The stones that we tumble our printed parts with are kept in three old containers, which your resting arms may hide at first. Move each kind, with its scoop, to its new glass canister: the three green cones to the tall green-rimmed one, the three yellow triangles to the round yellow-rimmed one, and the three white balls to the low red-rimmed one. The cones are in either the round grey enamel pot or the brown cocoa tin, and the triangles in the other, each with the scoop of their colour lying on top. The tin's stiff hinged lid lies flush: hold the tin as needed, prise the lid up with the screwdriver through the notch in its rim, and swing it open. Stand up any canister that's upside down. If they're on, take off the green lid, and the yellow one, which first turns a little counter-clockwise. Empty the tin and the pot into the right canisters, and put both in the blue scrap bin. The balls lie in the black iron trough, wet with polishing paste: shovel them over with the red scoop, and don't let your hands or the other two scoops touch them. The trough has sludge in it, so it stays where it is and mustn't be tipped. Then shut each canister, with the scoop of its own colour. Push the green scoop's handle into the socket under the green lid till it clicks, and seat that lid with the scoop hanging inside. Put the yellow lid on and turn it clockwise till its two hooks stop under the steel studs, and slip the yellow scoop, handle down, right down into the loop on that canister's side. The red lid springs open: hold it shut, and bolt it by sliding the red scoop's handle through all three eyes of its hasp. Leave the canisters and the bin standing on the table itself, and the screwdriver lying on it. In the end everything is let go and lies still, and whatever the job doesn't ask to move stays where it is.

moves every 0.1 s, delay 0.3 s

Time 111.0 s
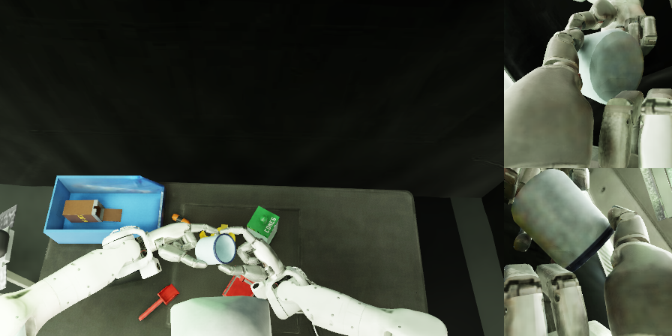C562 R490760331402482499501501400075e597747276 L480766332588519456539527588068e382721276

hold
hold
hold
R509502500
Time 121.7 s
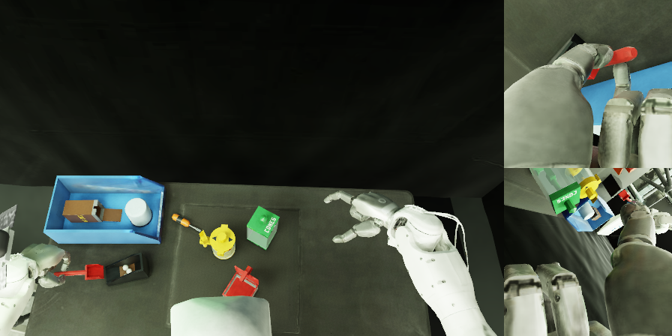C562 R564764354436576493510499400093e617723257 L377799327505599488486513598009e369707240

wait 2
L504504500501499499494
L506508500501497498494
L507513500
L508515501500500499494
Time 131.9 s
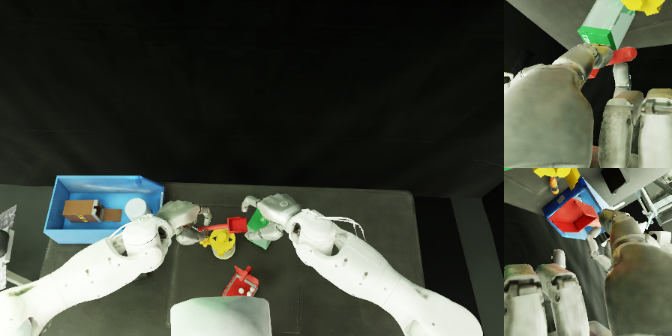C562 R506765353447585501510508401056e604728279 L478773351549587500500500600009e384720279

hold
R496507500499500500500
R492513501498500500500
R490517501
R489518501499500501500
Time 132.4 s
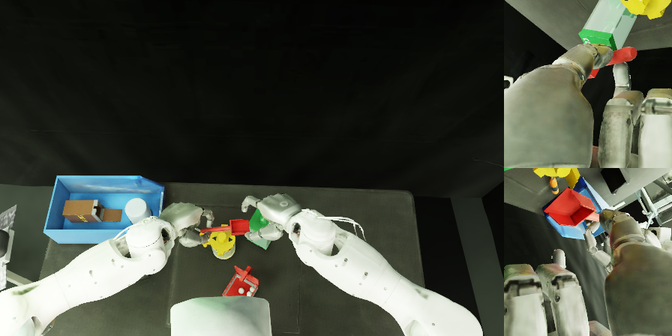C562 R506765353447585501510507401056e603728279 L479774351549587500500500600009e385721280

R491515500
R493512500
R496506500500500500467
R498501499500500500467
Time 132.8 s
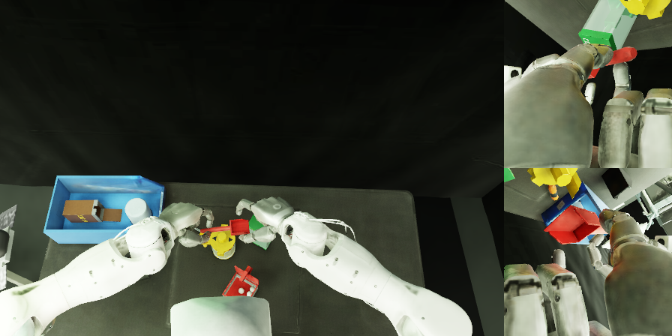C562 R502772353446584499510506401056e601730281 L479774351549587500500500600009e385721280

R500500500500500500489
R500500500500499500489
R500500500500499500489
hold
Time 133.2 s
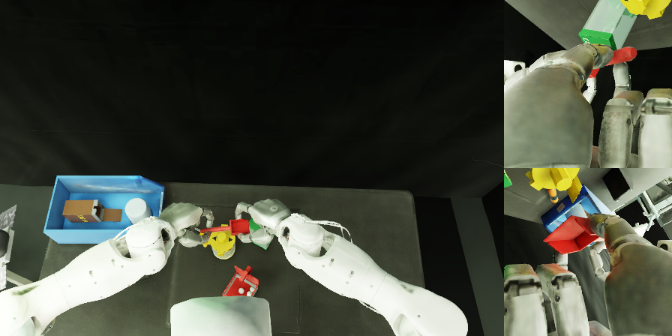C562 R501774353446584499510505401037e600732282 L479774351549587500500500600009e385721280

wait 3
L500500501500500500523
L500500501500500500523
L500500500500500500514
hold
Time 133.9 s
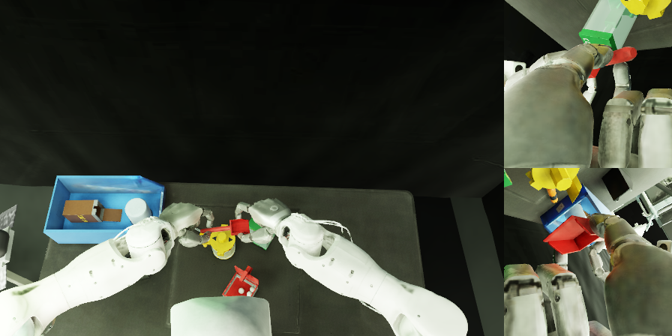C562 R501775353446584499510506401037e600732282 L479774351549587500500500600011e385721280

hold
hold
hold
L497494500
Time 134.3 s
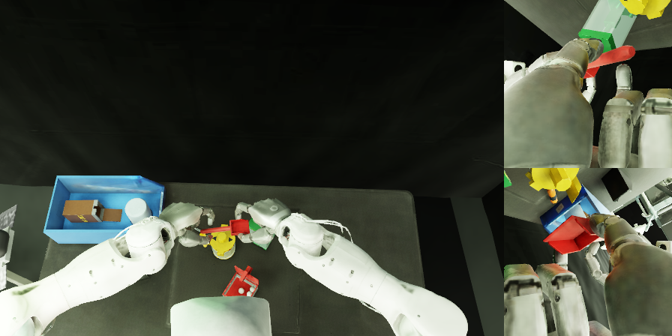C562 R501775353446584499511505401037e600732282 L479774351549587500500500600027e384721279

L494488500
L489481501
L486475501
R505493494497502501490 L489480501
R511486487495503502490 L493487500
R524482473489506505490 L504501496497502501481
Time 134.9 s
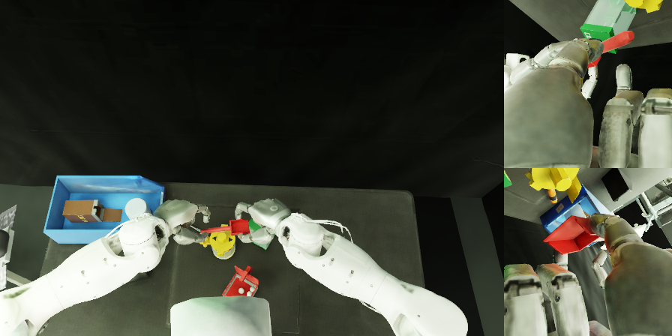C562 R501775353446584499511505401037e600731281 L475768351549587500500500600027e383718277

R534480460484510508490 L513512494493504502481
R537490452482513508490 L528525488486509505495
R536501448480514508490 L540536483481512508500
R529516448480514507490 L546538480479513509500
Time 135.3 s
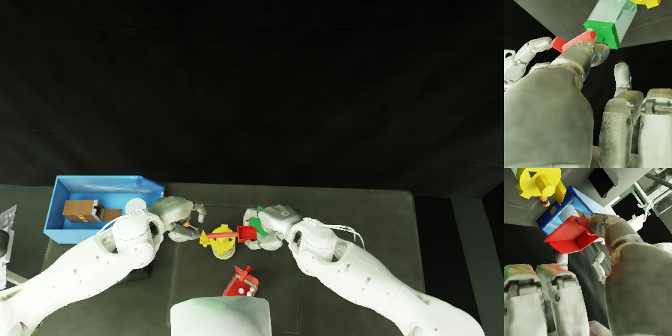C562 R508768344441580492503493400037e607729273 L475766350548588496502503600012e383717278

R522528447481514506490 L547539480478514509500e555507539
R515536449482514505490 L543535481481513508500e556506532
R510542453483513503490 L539530483483512507500
R505546455484512502490 L524531489489507504500
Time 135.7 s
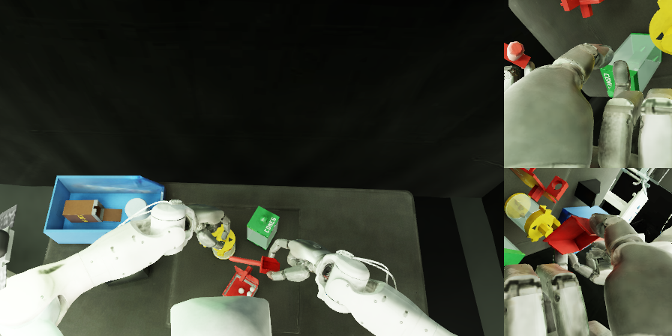C562 R522771321430569483486463408037e618724252 L491781344535586462516534593007e398721292

R502548457485512502490 L512532493496503501500
R501551461486510502490 L497518487
R500552464487509501490 L489503478502501499500
R496547478492506500490 L483501478509500494500
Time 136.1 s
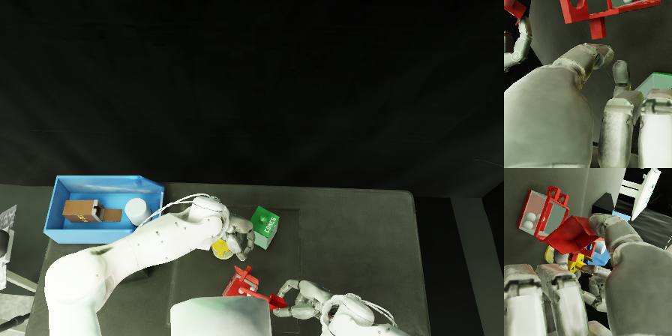C562 R526789301424562481471440425037e620722241 L504796339522578442525553581007e415725301

R494542492496502500490 L481503475514499490500
R493530499 L481508477515499490500
R493519502 L484512480514500490500
R496509501 L487515483513500491500
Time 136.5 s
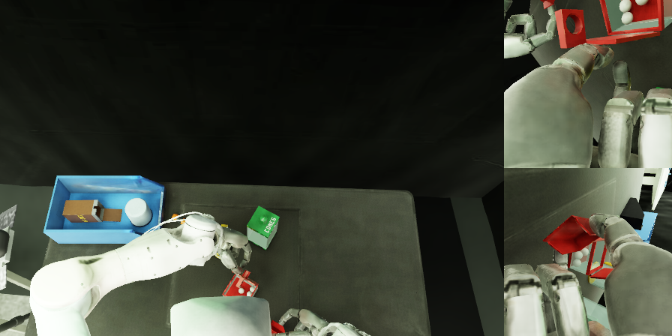C562 R526811290421558481463430439037e619727243 L500798329526582449529544585007e407727296

R498502499 L489517486512499492500
L492517489511499492500
L494518491510500493500
L495515492508500494500
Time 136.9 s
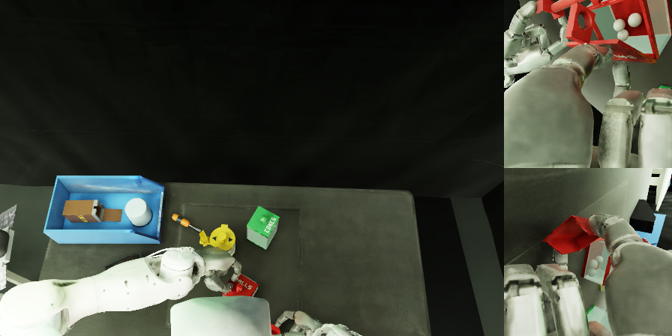C562 R524818290421558480463429440037e617732248 L494804321538587469533519592007e394730286

L496512494507500495500
L498507497503500498500
Re500497504 L499502498
Re500497504
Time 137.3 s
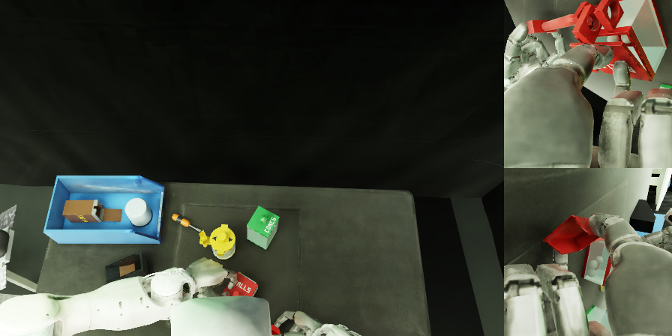C562 R524818290421558480463429440037e617732248 L492810318547587482534501594007e390733281

R500499502
hold
hold
hold
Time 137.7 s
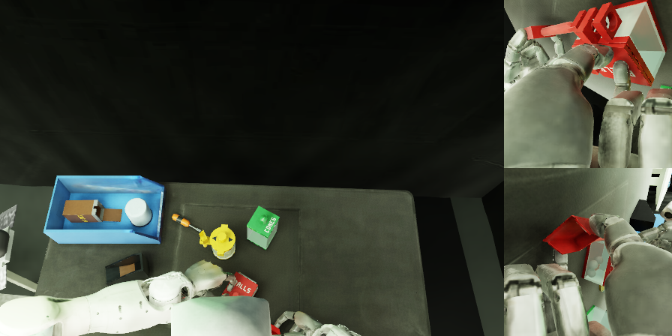C562 R524818290421558480463429440037e617732249 L492812317547587483534500594007e390734280

hold
hold
L500500500
L501502500500501501500
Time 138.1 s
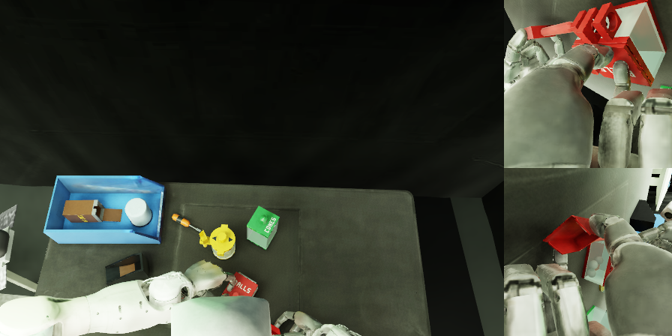C562 R524818290421558480463429440037e617732249 L492812317547587483534500594007e390734280

L501504500
L500502500
hold
hold
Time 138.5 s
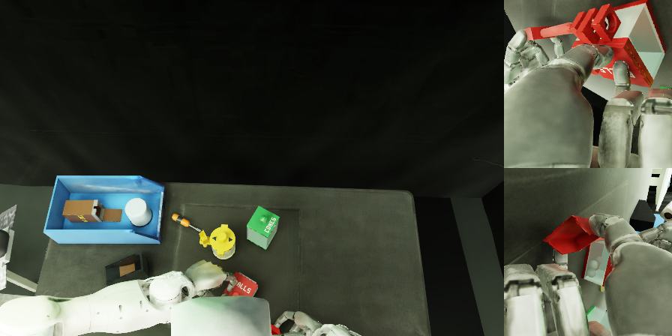C562 R524818290421558480463429440037e617732249 L492812317547587483534500594008e390734281

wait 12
R499499502501501499490 L499502500
R498499504502502497490 L499502500
R495500506
R491500507
R490500507 L499501500
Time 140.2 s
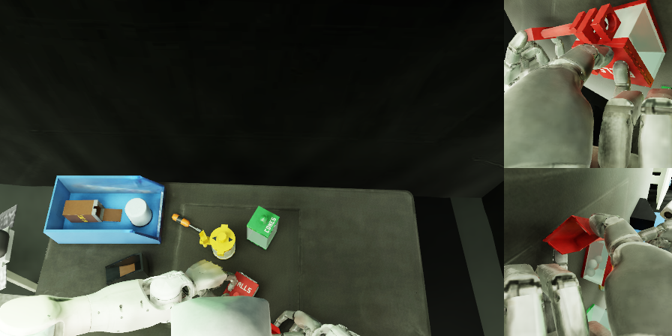C562 R524818290422559482462430439037e616732250 L492812317547587483535500594008e390734281

R490500506
R490500507
R490500507
R490500507
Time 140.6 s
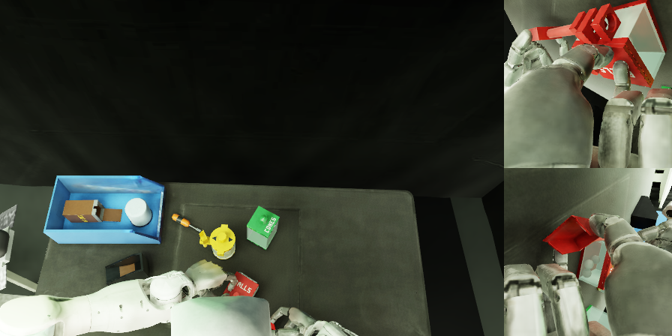C562 R520818293422560482461431439037e615735253 L492812317547587483535500594008e390734281

R490500507e495501516
R490500506e494500517
R490499507
R491500506
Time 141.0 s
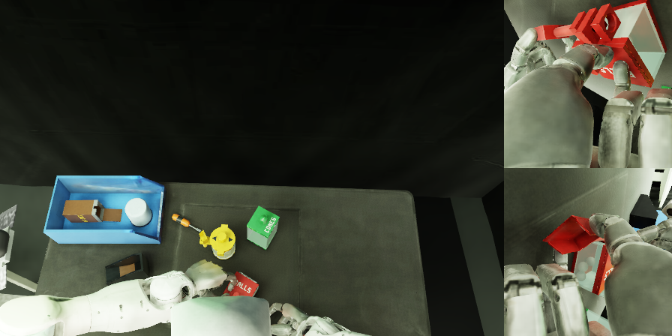C562 R515818296422560482461431439037e613737257 L492812317547587483535500594008e390734281

R491500506
R493500505
R495500504e496496513
R497500502e497495511
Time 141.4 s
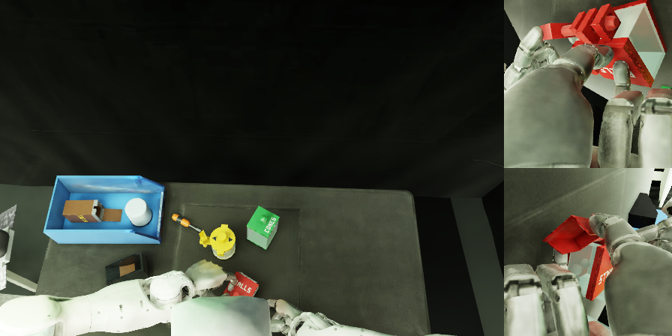C562 R511818298422560482461431439037e610738263 L492812317547587483535500594008e390734281

hold
hold
hold
hold
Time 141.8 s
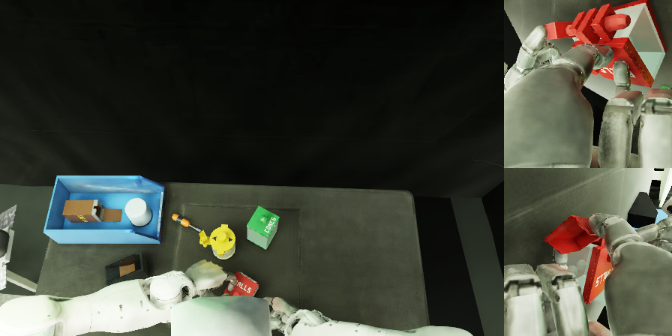C562 R509818300422560482461431439037e608737267 L492812317547587483535500594008e390734281

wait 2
L499502499
R500500500500500500514 L499492499
R500500500500500500514 L499482500
R500500500500500500508 L496473503501499500500
L491468504502499500500
Re498493508 L473471509504497500500
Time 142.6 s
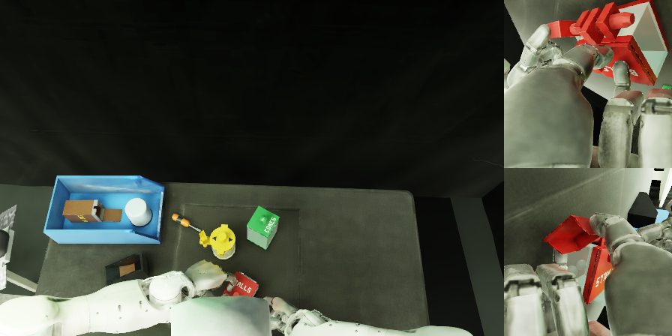C562 R509818300422560482461431439042e608737267 L492810317546587482535501594008e389733280

Re498492510 L458476513506495500500
R506492502 L450476516507494500500
R513486502 L446473517507493500500
R522478507501499500500 L445473517507493500500
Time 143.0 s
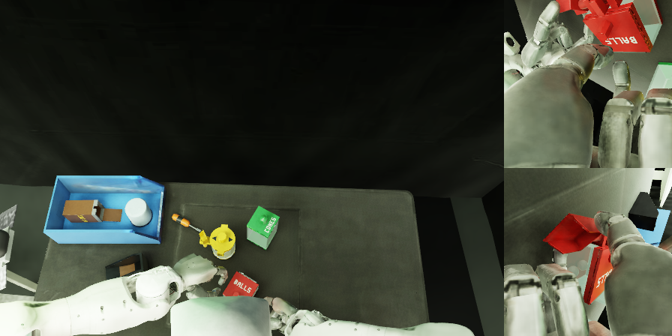C562 R509818300422560482460431439046e609736268 L484797319547587488532497595008e382725274

R528471511503498500500e516471479 L445473517507494500500
R532468523509494499500e514472478 L445473516507494500500
R533468533514490498500 L445473516507493500500
R534468536515489498500 L445473516507493500500
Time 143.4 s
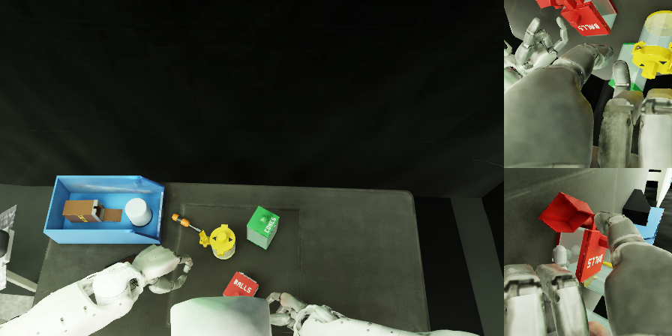C562 R516810302423561482462432437046e613730262 L460786325547588501523487596008e372715257

R534467537515488499500 L446473516507494500500
R534467537515488499500 L450475515507495501500
R534467536516488499500 L454477514507495501500
R533467536516488499500 L468484509504496500500
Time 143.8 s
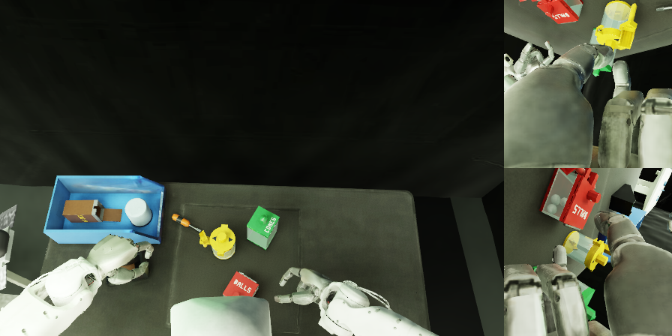C562 R531796316427566483472448419046e618722253 L436774331546587514514477596008e369707241

R532466537515488499500 L482490505502497500500
R531466537515488500500 L492496503
R530466536516488500500 L498499501
R528468533515488499500
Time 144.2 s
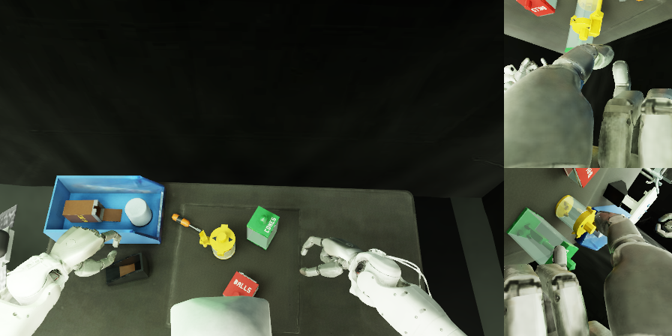C562 R546782333432572487487470405046e619719250 L420766335544586524508470595008e369705233

R525471530513489499500
R515479521509492500500
R507486512505495501500
R502492506503497501500
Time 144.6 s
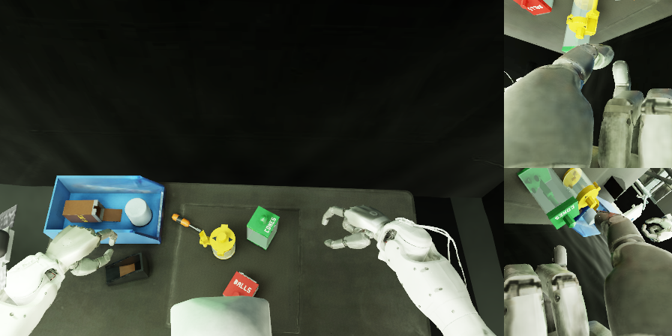C562 R561769349436576492504493400046e618717255 L418765335544586525507469595008e369704232

R497496501
R496497500
R497497501
R498497501
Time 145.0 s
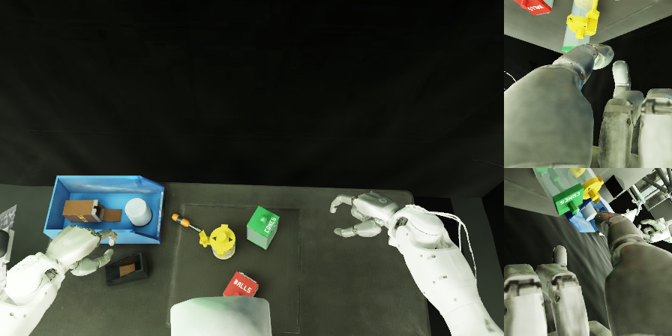C562 R564765354437577494509499400046e617716259 L418765335544586525507469595008e369704232

R497497500
R498498500
hold
hold
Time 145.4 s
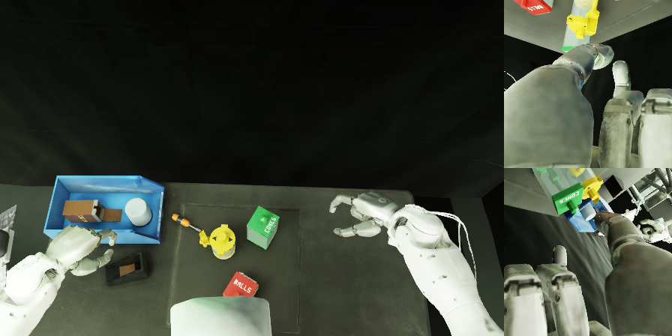C562 R564765354437577494510500400046e616716259 L418765335544586525507469595008e369704232

hold
hold
L500500500500500500540
L500500500500500500540
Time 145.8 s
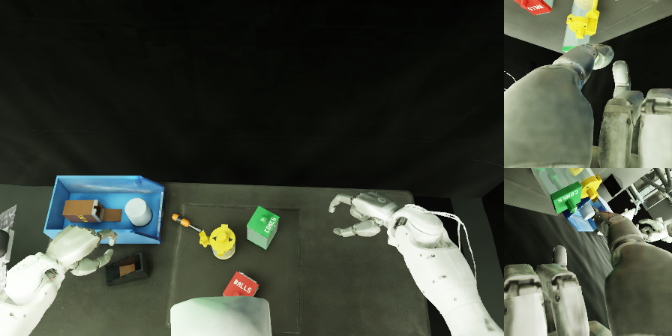C562 R564764354436577494510500400046e616716259 L418765335544586525507469595008e369704232

L500500500500500500520
L500500500500500500505
hold
hold
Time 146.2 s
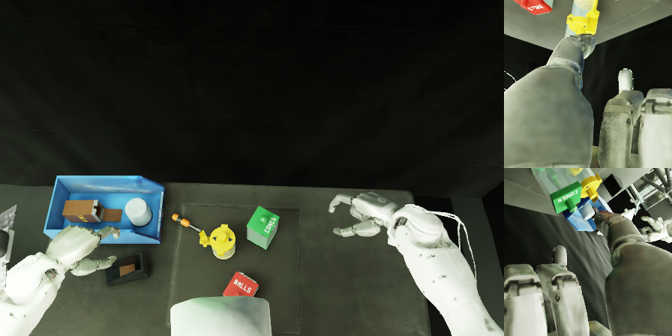C562 R564764354436577494510500401046e616716259 L418765335544586525507469595045e369704232

hold
hold
hold
hold
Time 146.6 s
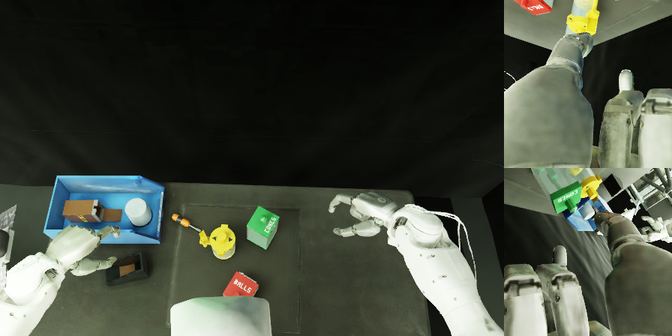C562 R564764354436577494510500401046e616716259 L418765335544586525507469595048e369704232

hold
hold
hold
hold
